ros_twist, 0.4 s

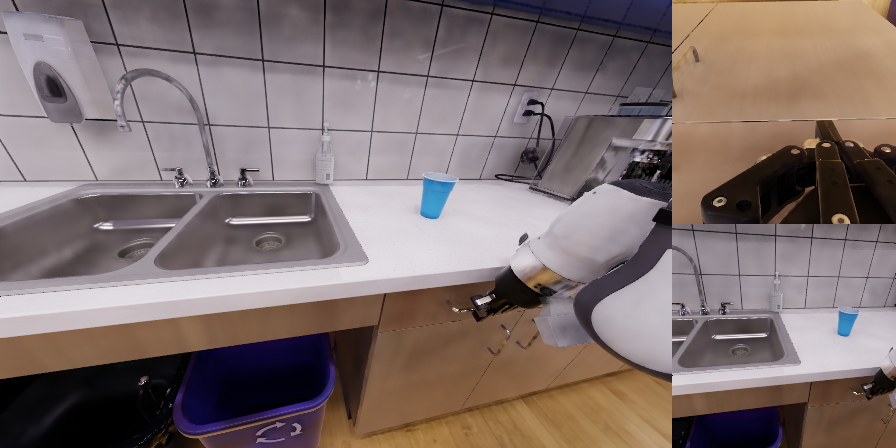R 489 -3 59, 30 -2 -95, 5 100 0, 0. Camera 250 407 441, 86 -23 -46, -24 -97 5

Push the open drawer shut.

twist: {linear: {x: -0.001, y: -0.001, z: 0.000}, angular: {x: 0.00, y: 0.00, z: 0.00}}
gripper: {position: 0.000}
